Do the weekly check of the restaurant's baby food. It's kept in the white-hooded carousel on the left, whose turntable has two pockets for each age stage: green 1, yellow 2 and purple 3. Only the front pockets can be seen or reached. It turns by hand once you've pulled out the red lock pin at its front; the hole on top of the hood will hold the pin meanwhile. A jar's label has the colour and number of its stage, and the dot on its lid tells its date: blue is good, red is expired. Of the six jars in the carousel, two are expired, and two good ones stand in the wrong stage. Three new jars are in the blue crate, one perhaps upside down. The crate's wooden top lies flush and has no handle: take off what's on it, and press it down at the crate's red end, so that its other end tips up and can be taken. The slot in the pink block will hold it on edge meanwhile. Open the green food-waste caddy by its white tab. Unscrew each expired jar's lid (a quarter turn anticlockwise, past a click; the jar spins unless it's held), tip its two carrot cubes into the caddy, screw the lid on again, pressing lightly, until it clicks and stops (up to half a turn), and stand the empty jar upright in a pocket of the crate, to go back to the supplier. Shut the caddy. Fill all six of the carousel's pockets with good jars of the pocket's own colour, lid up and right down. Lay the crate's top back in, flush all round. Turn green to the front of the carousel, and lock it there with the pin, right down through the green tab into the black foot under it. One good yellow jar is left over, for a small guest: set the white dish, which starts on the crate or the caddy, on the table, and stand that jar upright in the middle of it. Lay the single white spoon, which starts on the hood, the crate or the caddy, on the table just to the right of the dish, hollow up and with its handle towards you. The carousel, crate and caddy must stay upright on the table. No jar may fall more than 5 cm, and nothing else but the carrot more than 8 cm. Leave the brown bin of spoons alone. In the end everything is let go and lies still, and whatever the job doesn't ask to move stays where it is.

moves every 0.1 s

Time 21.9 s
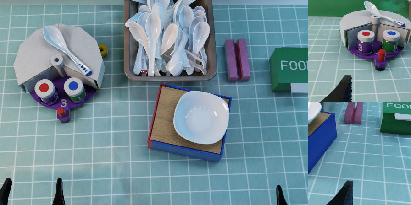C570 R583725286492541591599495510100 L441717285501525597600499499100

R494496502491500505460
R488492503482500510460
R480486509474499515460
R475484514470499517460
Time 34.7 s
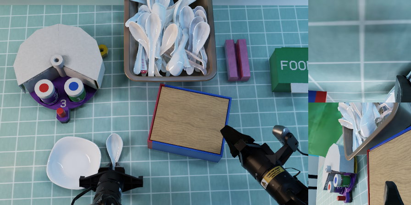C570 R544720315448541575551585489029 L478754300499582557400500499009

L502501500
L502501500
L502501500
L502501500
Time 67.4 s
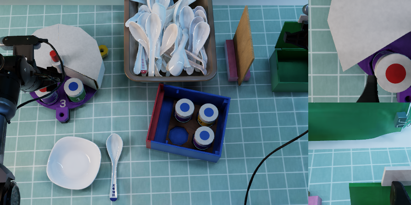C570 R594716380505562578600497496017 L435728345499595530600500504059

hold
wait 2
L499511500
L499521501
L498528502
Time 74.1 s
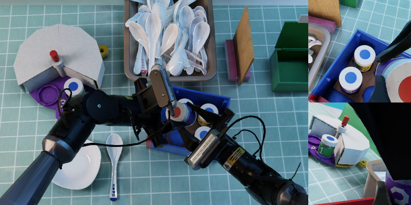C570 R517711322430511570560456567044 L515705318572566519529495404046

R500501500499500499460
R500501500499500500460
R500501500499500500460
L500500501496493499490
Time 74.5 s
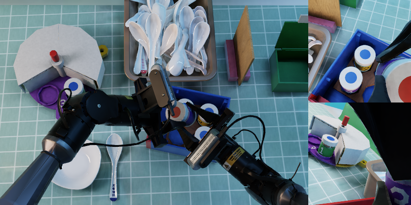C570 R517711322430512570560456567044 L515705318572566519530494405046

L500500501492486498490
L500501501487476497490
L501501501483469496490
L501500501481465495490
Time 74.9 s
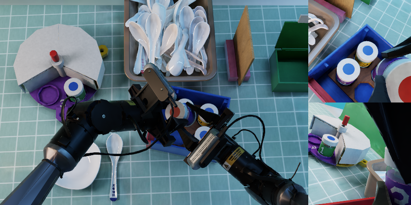C570 R517711322430512570560457567044 L515705318568568528554480418046

L501500501480464495490
L500499501480463495490
L500500501480463495490
L500499502481464495490
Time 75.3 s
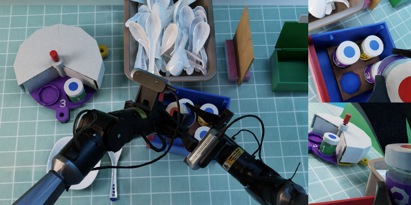C570 R516712321430513570560457568044 L515705318557573538580462454046

R500498500 L500499502482464495490
R501498500 L500499501485470496490
R501498500 L501500502487476497490
R500498500 L502502502492485498490
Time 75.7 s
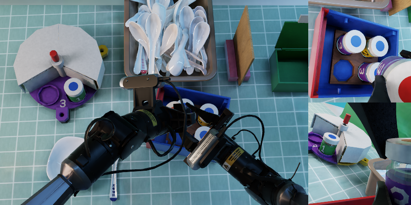C570 R516712321430513570560457568044 L515704318546578542588453491046

R500498500 L503502502495490499490
R501498500 L503502502498495500490
L503503502
L498495501
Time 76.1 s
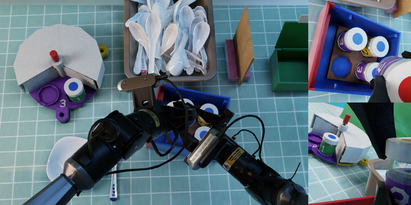C570 R517712321430513570560457568044 L515704318544579543587451500046

L494487500
L491483500
L490482500
L493489501
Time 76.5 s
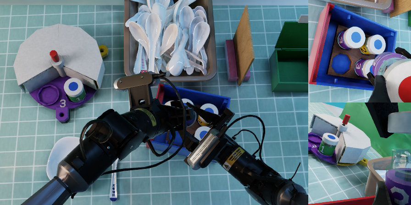C570 R517712322430513570560457567044 L513699317544579542587451499046

L496495503
L498499504
L498500504
L498500504
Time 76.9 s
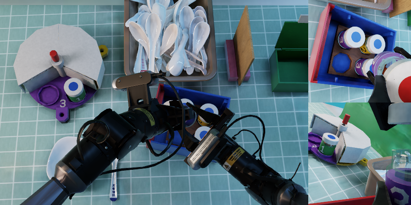C570 R517712322430513570560457567044 L513698317544579542587452499046

L498500504
L499500503
L500500503
L500500502
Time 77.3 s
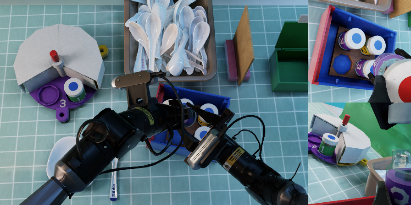C570 R517711321430513570560457567044 L513698317544579543588452498046

hold
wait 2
R515500491
R530500482
R544506492489510505490
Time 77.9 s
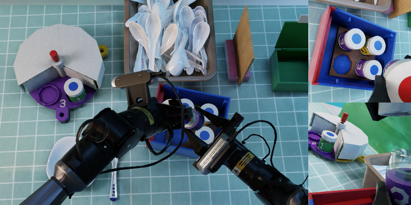C570 R523711319431513571561457567044 L513698317544579543588452498046

R550511507479520511490
R554517527472527518490
R558523538469532521490
R558525543469533523490
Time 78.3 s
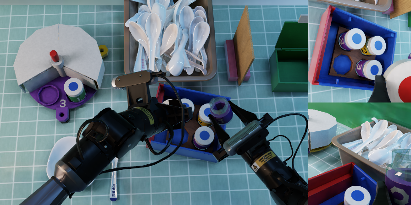C570 R540715327450523584584488553044 L513698317544579542588452498046

R557525545471533525490
R557526545473533527490
R556527543475533528490
R556527542477534530490
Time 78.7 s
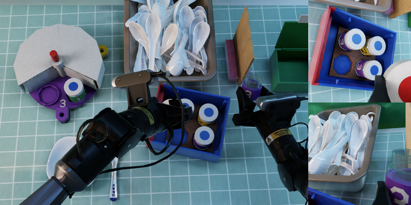C570 R559721342474536590595526517044 L513698317544579543588452498046

R555526541479534531490
R554526541481534532490
R554525540483534533490
R540519534488534539490
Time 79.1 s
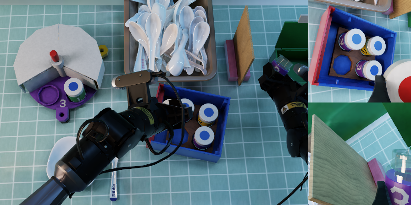C570 R577727357494548588578557474044 L513698317544579543588452498046

R526514528492534544490
R512508520496535551490
R506506515499536554490
R502503513502537556490
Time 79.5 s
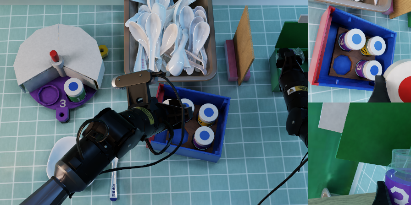C570 R584728364504549587520585451044 L513698317544579543588452498046

R499502513504537557490
R502501513505537557490
R506500513506537556490
R510499511507536554490
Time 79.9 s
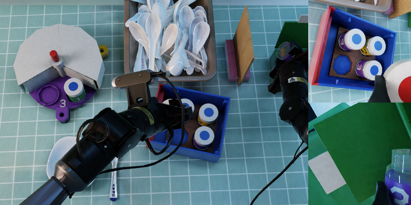C570 R586727367512548587446577464044 L513698317544579543588452498046

R511499509508535552490
R510500506507529543490
R509501504506523534490
R506502503503515522490
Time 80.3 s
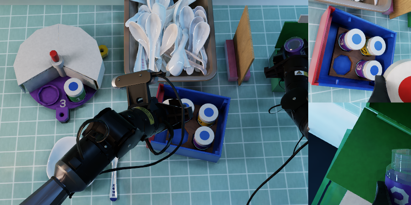C570 R589726369518548586411545494044 L513698317544579543588452498046

R504503503502509514490
R502503503501506509490
R501503502500504508490
R500503502500503505490
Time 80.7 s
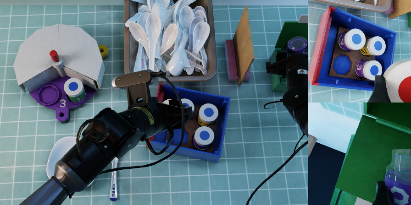C570 R590726369520549585407536502044 L513698317544579543588452498046

R499503502500501503490
R498503503
R497503503
R497503502
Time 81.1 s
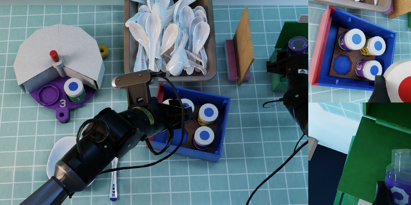C570 R591726369520549585406534503044 L513698317544579543588452498046

R497503502
R498502501
R498502501
R498501500
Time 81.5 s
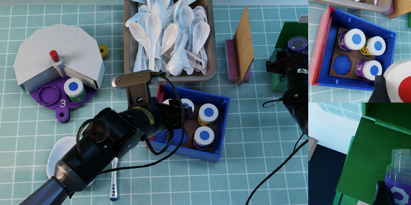C570 R590726370520549585406534503044 L513698317544579543588452498046

R498501500
hold
hold
R497501500498497497490
R495502500497494492490
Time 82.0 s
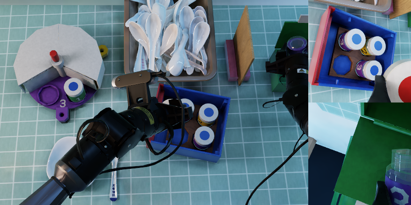C570 R590726370520549585407536501044 L513698317544579543588452498046

R490504498494483477490
R485507496492474465490
R483509491490465453490
R483510487489461447490
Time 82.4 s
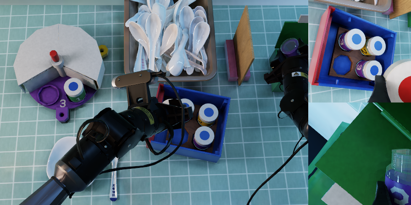C570 R587728369513550586430566472044 L513698317544579543588452498046

R484506485490460444490
R486501486492460444490
R482495481496464449490
R478492475500467454490
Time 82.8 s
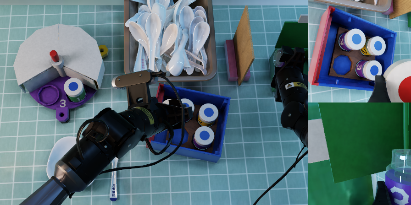C570 R582730363504552585495586448044 L513698317544579543588452498046

R475486468504470458490
R473479465508471460490
R473473464512472461490
R473472464514472462490
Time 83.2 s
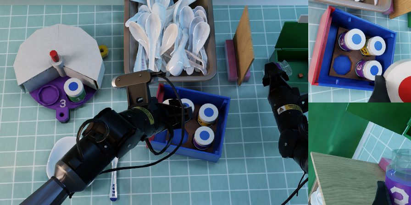C570 R573725351495546588548579461044 L513698317544579543588452498046

R472472464516472463490
R470472463517473463490
R467474464519473464490
R466475464520473465490
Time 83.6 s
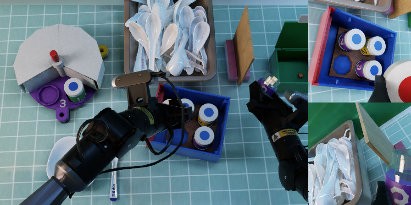C570 R563718339482536591583556494044 L513698317544579543588452498046

R463478466522472466490
R461479467523472466490
R457482469524472468490
R455484470525472469490
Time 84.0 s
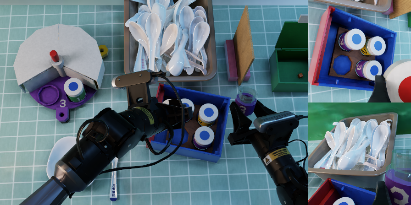C570 R549714328462526589592520533044 L513698317544579543588452498046

R452486472526472470490
R450488473527472471490
R449491477529472473490
R449495479529473474490
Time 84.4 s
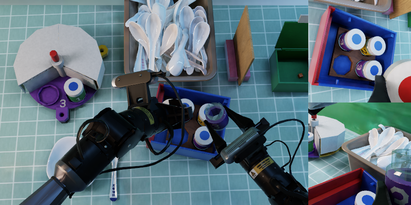C570 R533712320441518579576478562044 L513698317544579543588452498046

R452497491523479481490
R455495503517486489490
R466494511510493496490 L502504501496494500490
R475495514506498500490 L504508501493487499490
